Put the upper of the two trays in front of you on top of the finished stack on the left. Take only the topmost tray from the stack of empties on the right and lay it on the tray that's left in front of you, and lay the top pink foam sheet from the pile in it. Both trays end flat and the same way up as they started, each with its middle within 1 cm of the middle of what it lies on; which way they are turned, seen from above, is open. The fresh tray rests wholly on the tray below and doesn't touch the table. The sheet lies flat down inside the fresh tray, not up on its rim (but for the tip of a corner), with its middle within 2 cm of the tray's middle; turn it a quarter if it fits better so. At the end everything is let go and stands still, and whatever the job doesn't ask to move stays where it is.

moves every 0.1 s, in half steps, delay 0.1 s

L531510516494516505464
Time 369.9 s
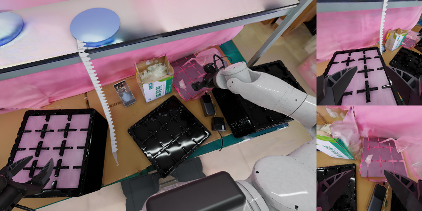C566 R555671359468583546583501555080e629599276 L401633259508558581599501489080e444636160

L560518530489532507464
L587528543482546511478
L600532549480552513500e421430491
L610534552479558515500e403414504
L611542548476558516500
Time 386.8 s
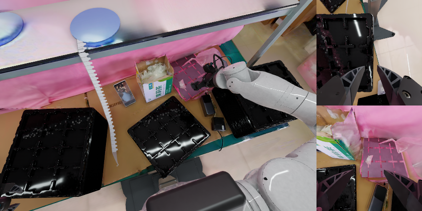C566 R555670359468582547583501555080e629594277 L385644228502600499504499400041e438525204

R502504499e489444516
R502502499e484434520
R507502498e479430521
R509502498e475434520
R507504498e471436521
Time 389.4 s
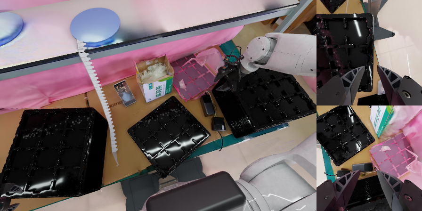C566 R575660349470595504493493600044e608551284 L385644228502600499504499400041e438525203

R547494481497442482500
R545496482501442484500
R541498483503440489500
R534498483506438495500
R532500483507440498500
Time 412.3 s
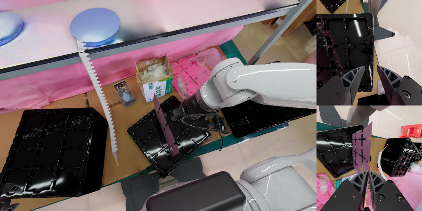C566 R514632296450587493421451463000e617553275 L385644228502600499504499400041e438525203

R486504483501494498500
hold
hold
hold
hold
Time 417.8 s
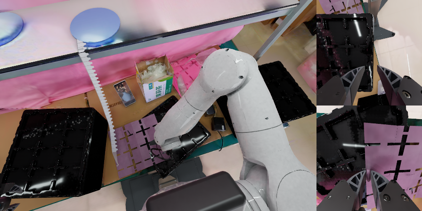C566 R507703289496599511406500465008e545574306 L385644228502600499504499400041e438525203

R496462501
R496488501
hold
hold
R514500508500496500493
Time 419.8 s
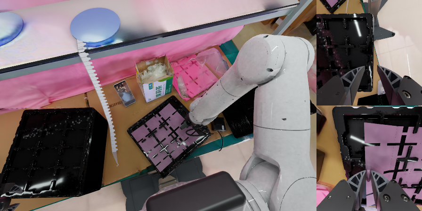C566 R542707314492599509423500436008e564564307 L385644228502600499504499400041e438525203

R527524523
R520518516
R510510509
R505504504
hold
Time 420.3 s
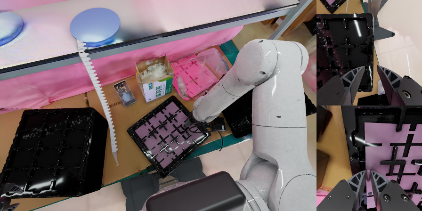C566 R547711318492599509423500436008e565569309 L385644228502600499504499400041e438525203

hold
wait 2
R500500500500500500523
R500500500500500500523
R500500500500500500516
hold
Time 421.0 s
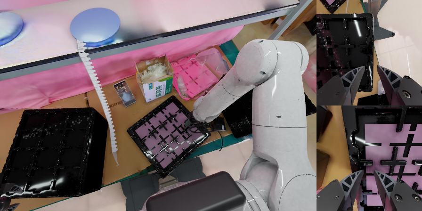C566 R547711318492599509423500436028e565569309 L385644228502600499504499400041e438525203

hold
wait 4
R500480500
R500460500
R499432502
R500416500
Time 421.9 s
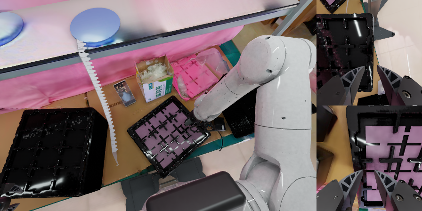C566 R547708318492599509423500436029e566565307 L385644228502600499504499400041e438525203

R499408502
R500406500
R500420500
R500434500
R502464499
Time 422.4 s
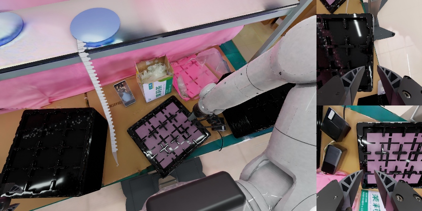C566 R547684318492599509423500436029e570545296 L385644228502600499504499400041e438525203

R501488502
Re490496497
Re490496497
hold
hold
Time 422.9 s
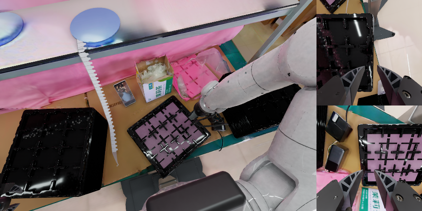C566 R548681318492599509423500436029e570542293 L385644228502600499504499400041e438525203

hold
hold
hold
hold
hold
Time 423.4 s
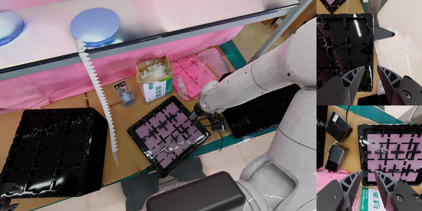C566 R548681318492599509423500436029e570542293 L385644228502600499504499400041e438525203

hold
hold
hold
hold
hold
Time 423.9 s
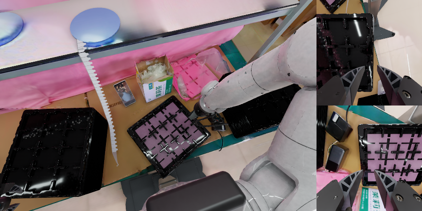C566 R548681318492599509423500436029e570542293 L385644228502600499504499400041e438525203

hold
hold
hold
hold
hold
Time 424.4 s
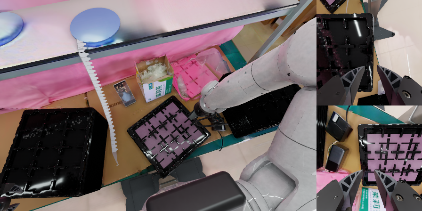C566 R548681318492599509423500436029e570542293 L385644228502600499504499400041e438525203

done
